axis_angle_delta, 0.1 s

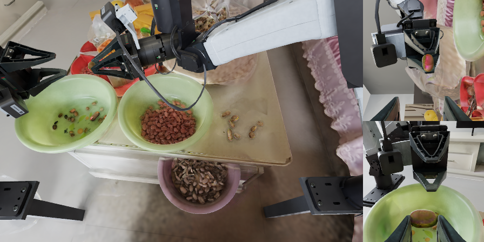R 240 150 175, -27 96 -10, 96 26 -4, 24. L 227 236 184, 23 -97 -1, -1 0 -100, 40. Camera -68 -20 437, 53 -2 -85, -2 -100 1

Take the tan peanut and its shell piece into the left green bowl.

right position: -0.1 3.1 1.0; rotation: 0.94 -0.02 -0.35 5.5; gripper: 2.2
left gripper: 4.1
